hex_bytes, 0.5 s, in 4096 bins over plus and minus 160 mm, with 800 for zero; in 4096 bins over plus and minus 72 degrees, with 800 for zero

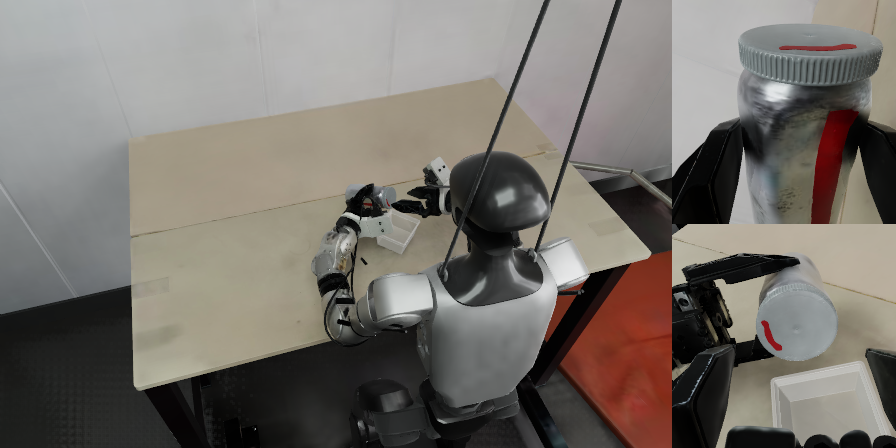R 154 797 796, -79 39 47, 58 25 78, 67. L 90 827 831, 51 2 86, 32 93 -21, 54. Camera 944, 0 74 67, 100 0 0

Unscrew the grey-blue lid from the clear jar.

7F77E69367FF7F8804424800800800800800800D97
